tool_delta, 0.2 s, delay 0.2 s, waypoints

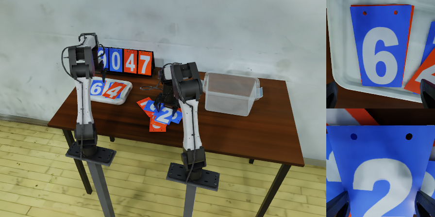R 12 918 971, -7 100 0, 94 7 -35, 74. L -381 861 1174, -9 100 -3, 100 9 -4, 97. Camera 943, 0 68 74, 100 0 0

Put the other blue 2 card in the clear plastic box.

R506492463507510499497 L500500501500500499500
